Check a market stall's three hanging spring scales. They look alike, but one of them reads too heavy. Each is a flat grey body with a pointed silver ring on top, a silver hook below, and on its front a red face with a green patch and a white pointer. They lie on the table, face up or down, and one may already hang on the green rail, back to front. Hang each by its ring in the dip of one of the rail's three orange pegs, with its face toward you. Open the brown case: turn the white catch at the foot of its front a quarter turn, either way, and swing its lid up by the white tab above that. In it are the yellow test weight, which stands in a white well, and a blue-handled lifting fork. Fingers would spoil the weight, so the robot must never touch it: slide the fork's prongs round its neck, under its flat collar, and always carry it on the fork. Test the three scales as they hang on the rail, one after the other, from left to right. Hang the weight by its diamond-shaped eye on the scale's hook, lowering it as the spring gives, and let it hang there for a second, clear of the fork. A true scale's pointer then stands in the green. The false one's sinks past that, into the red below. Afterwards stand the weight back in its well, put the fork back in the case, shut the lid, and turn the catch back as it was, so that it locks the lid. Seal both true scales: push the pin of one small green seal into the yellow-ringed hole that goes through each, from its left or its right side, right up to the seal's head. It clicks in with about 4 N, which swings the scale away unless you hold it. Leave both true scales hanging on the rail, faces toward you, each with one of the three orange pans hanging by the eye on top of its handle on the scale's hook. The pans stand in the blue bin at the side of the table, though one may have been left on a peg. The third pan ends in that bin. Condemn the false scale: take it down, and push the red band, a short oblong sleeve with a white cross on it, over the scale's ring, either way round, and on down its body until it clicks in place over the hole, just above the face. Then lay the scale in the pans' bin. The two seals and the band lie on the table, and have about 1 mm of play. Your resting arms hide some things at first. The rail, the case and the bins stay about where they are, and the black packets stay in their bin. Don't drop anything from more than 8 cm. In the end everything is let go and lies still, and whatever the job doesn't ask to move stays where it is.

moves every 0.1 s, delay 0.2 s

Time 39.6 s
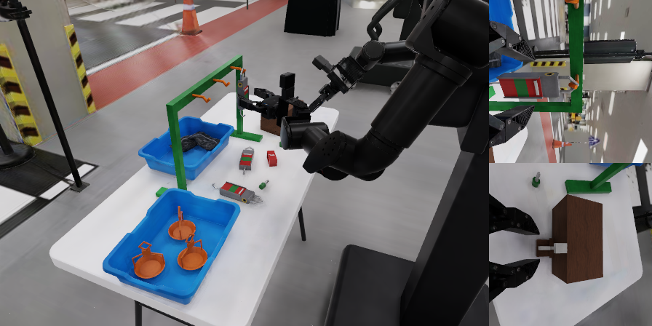C535 R564659574454582533559500581043e673581556 L500622531433499574574501567074e559604402

L509512485490505496500
L503512488488507496500
L500512491486509496500
L496513491485509496500
L495512492485509497500
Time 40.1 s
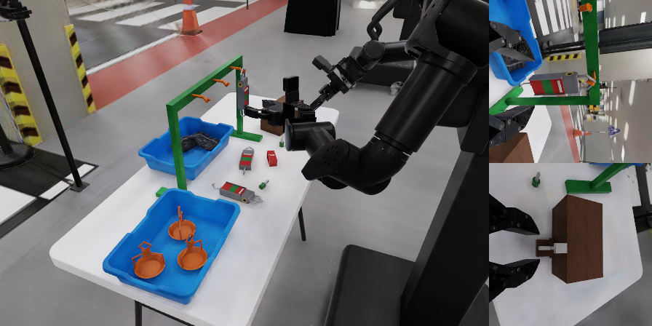C535 R564659574454582533559500581043e673581556 L504630522442519579581507558074e555600389

L494512491485509497500
L494512491485509496500
L494513491485508496500
L494513491485508496500
L495515491485509496500
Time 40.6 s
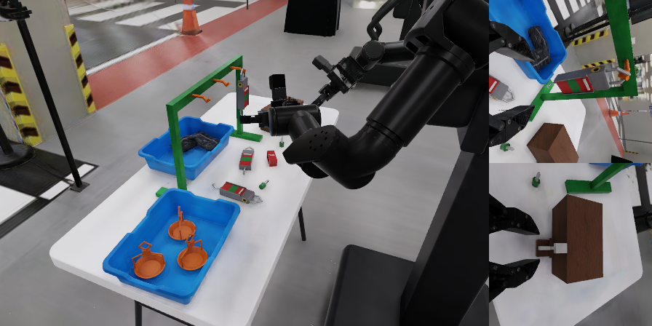C535 R564659574454582533559500581043e673581556 L503640517458547578591514540074e545591386

L493516490485509497500
L493516490484509496500
L494516491484509496500
L493515492485508496500
L493517490484508496500
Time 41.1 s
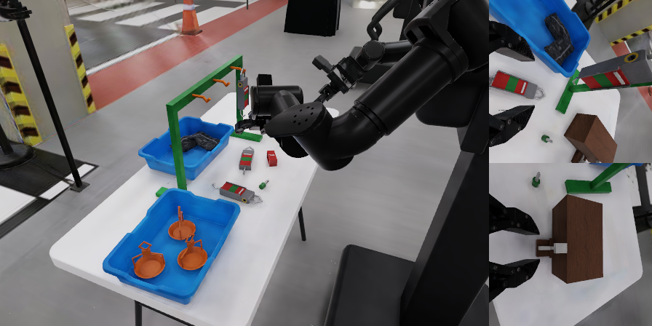C535 R564659574454582533559500581043e673581556 L502649512475569568597514521074e536583390

L493517490484509496500
L492516490484509497500
L494509494491504499500
L495508495492504499500
L497512492490505497500
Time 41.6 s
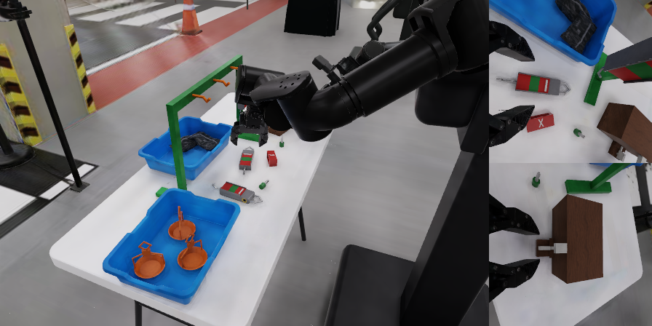C535 R564659574454582533559500581043e673581556 L500658507491587549600509503074e529574404

L495509495490505498500
L495505496494503499500
L496504497495502499500
L497506496495502499500
L497505498495503499500
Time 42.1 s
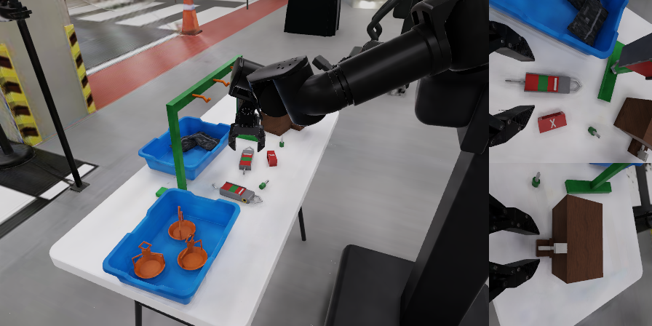C535 R564659574454582533559500581043e673581556 L499663503499593537600504494074e528570412

L497506497495503499500
L496505497495503499500
L498505497495503499500
L497502499497501500500
L498499501
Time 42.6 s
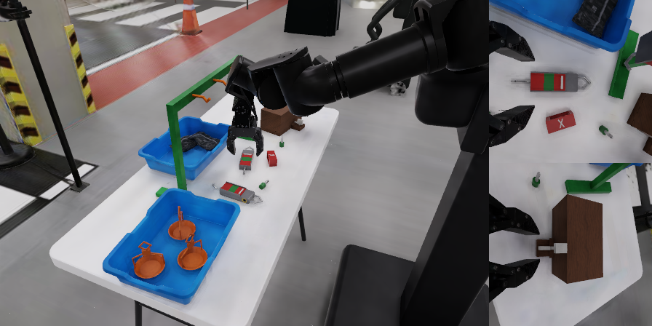C535 R564659574454582533559500581043e673581556 L499666501503596528599500489074e528568418

L499499500
L499499501
hold
hold
hold
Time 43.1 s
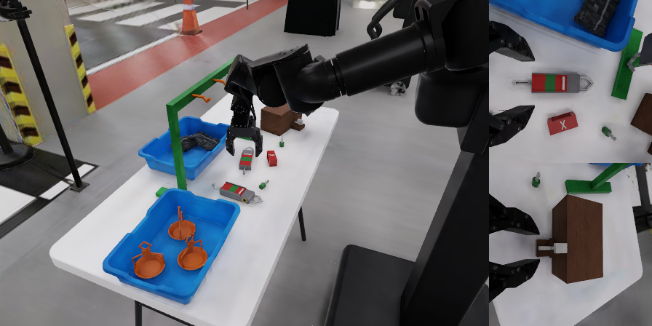C535 R564659574454582533559500581043e673581556 L498667502503596527599500489074e528568420

hold
L501510503500501500495
L501519506500501500495
L503520504
L501517502
L500514502
L501512502
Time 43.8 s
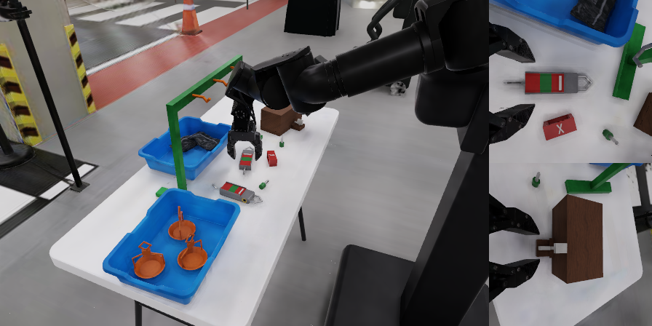C535 R564659574454582533559500581043e673581556 L498673504503596528599500488070e531571424

L501510502
L501508502
L501508501
L501507501
L501507500
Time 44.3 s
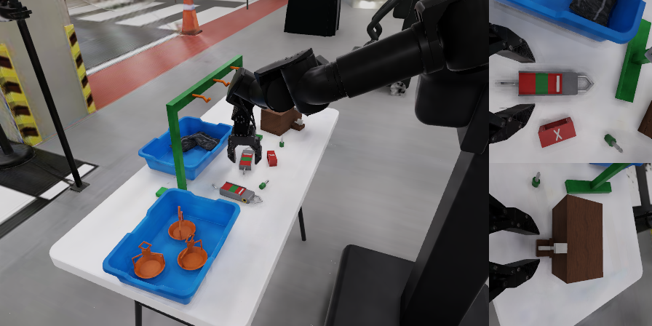C535 R564659574454582533559500581043e673581556 L499677506503596527599500488069e533573427

L501506501
L500504500500500500461
L501502500500500500461
L500501499500500500470
L500501499500500500487
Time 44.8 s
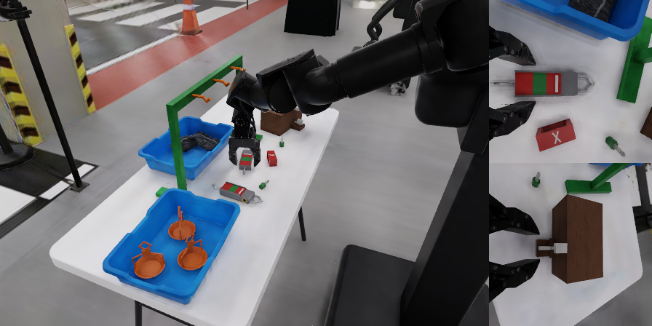C535 R564659574454582533559500581043e673581556 L499679506503596527599500488044e534573428

L500501499500500500487
L500501499500500500487
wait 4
L504481498501499501490
L507461497502498501490
L506457503509497503490
L507465507514495506490
L510478499515493506490
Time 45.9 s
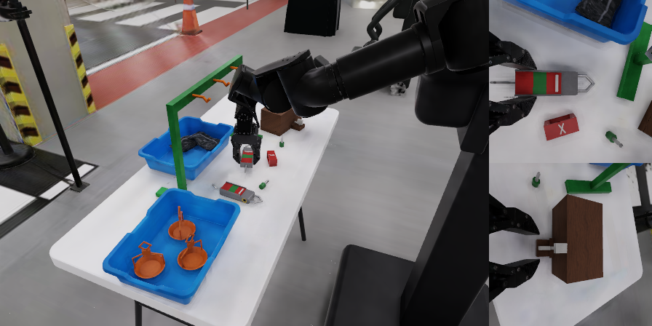C535 R564659574454582533559500581043e673581556 L500669504499595532600504492044e531573417

L512480501516493506490
L511481501517492506490
L510481501517492505490
L509481500517492505490
L508481500517492506490
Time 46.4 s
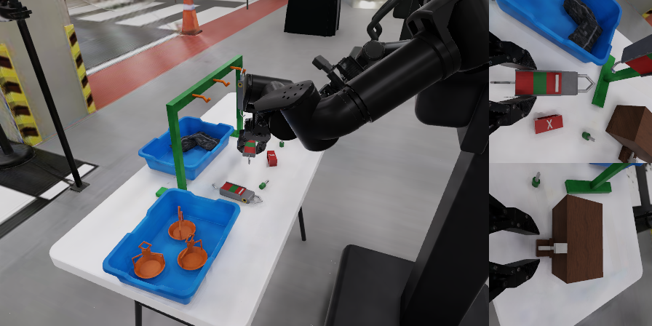C535 R564659574454582533559500581043e673581556 L502661502482584552598516508044e532579395

L508482500516492506490
L506483499516492506490e524517473
L502481501516491507490e525516477
L502483500516491506490
L501482501517491506490
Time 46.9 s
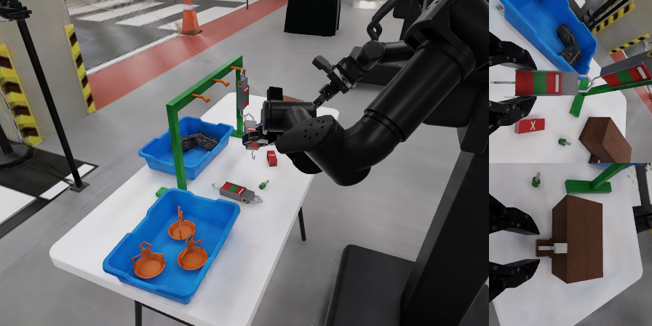C535 R564659574454582533559500581043e673581556 L504653501463562569593523529044e543587379

L497483499516491506490
L496484500515491506490
L493484500515491507490
L492484502516491507490
L490485501516491506490
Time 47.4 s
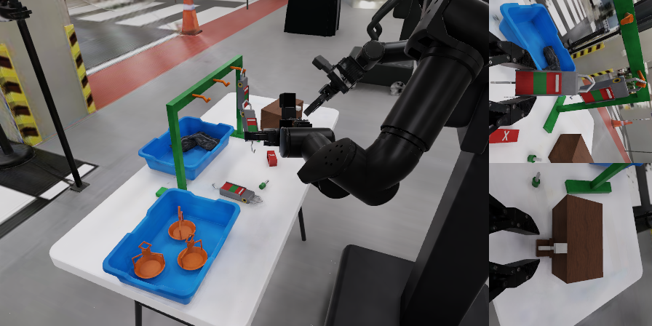C535 R564659574454582533559500581043e673581556 L503644501444535575583524550044e553593373

L488485502516491506490
L486485502516490507490
L485485502515490507490
L485486502515491506490
L484485502516491507490
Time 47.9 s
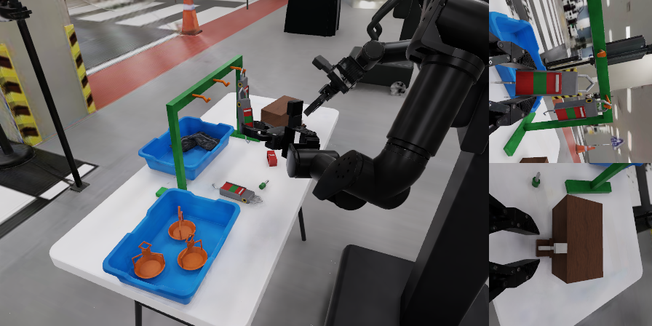C535 R564659574454582533559500581043e673581556 L499636502430505571571516569044e562601380

L484485501515490507490
L484486501515490506490
L483485501515490507490
L488491501509494504490
L492497500502498501490
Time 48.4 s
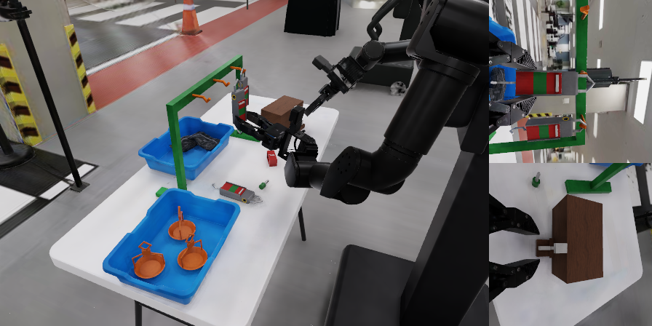C535 R564659574454582533559500581043e673581556 L492627503420474554555501583044e567608397

L495498499
L497496501
L498496501
L498495501
L498496501
L499498501
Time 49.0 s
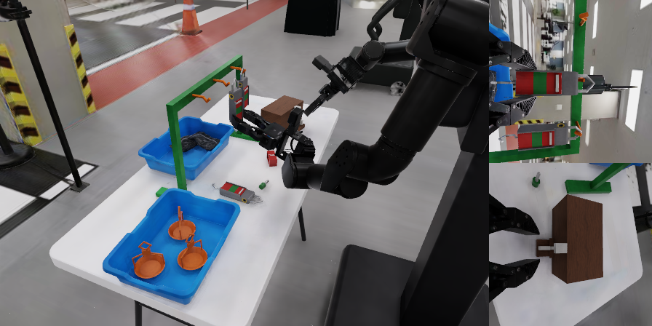C535 R564659574454582533559500581043e673581556 L490627503419473552554500584044e568608404

hold
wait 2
L492499502500499499490
L486499503
L485498503500498499490
L489502503
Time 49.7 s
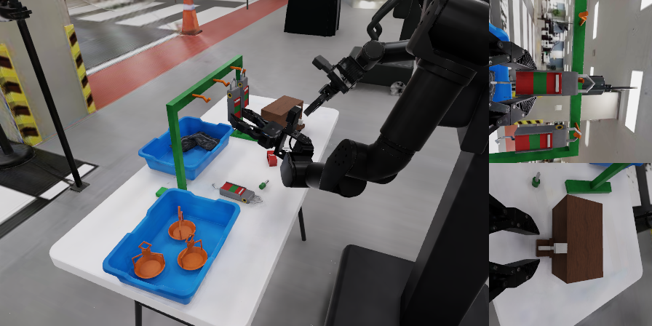C535 R564659574454582533559500581043e673581556 L488626504418473551553499585044e567608406

L492504503
L493505502
L495503500e492496506
L498504501e493496506
L501506503
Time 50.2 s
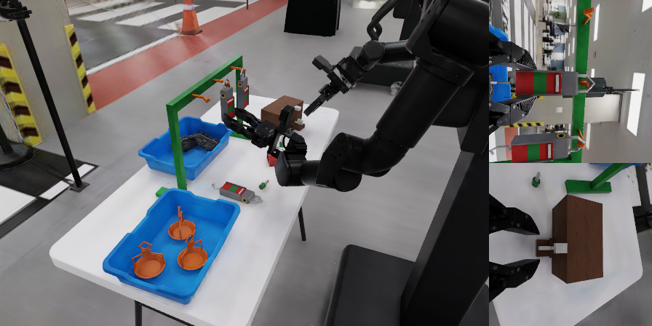C535 R564659574454582533559500581043e673581556 L483627505417474549551498586044e566607411

L501508502
L500506501
L500504500
L500502500500500500526
L500502500500500500526
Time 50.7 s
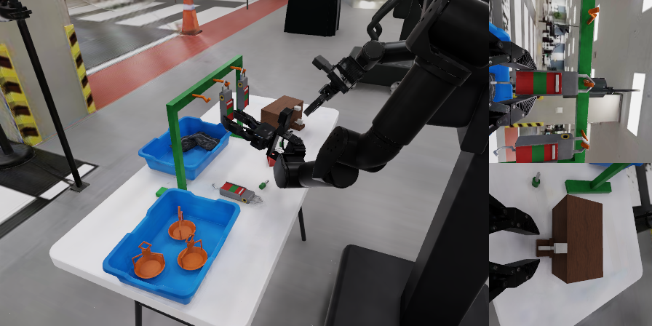C535 R564659574454582533559500581043e673581556 L483629505418474550552499585044e564606414

L500502500499500500521
L500502499499500500508
hold
hold
hold
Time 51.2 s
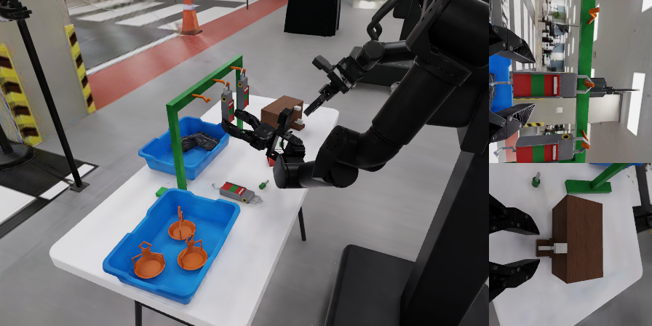C535 R564659574454582533559500581043e673581556 L483629505418473550552499585068e565606412

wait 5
L512504493
L524508485
L527511484498500499500
L524509486496500499500
L517506488492499500500
L511506490488498501500
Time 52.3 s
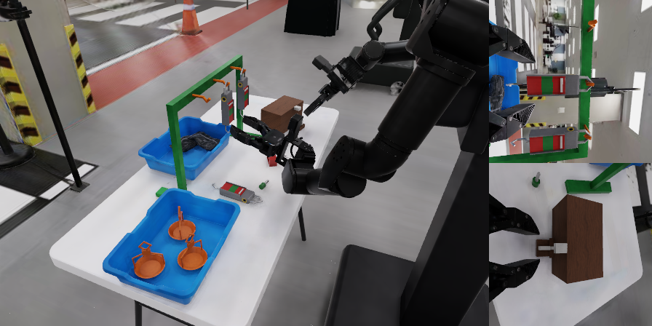C535 R564659574454582533559500581043e673581556 L491633500417475550552502586068e567607405

L506504493485498501500
L504503495483498501500
L503502495482498501500
L502502496482499501500
L501502495482500502500
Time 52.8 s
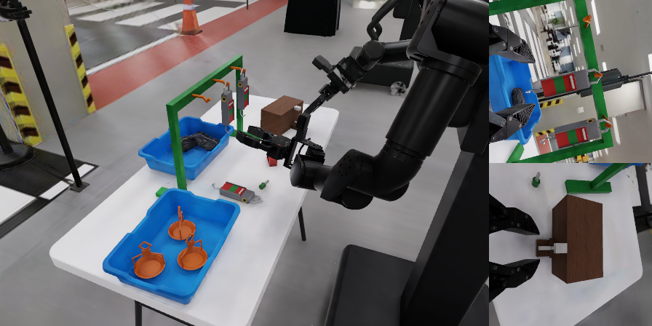C535 R564659574454582533559500581043e673581556 L495638494415488552547526584068e566606389

L501502495482500502500
L501502496482500501500
L501502497482501501500
L500501497482502502500
L499502496481502501500
